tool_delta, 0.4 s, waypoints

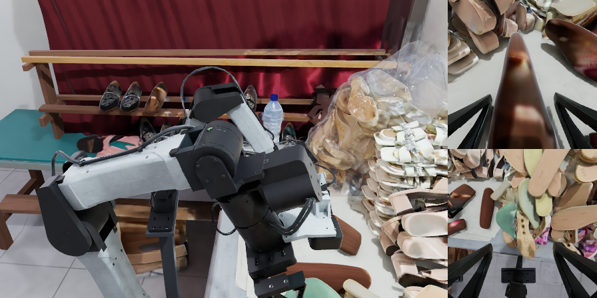R 99 458 386, 45 89 4, 3 3 -100, 98. L 269 726 790, 51 54 -67, -78 -4 -62, 97. Camera 763, 0 52 85, 100 0 0

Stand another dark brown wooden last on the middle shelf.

R500500500 L504491501504501501482
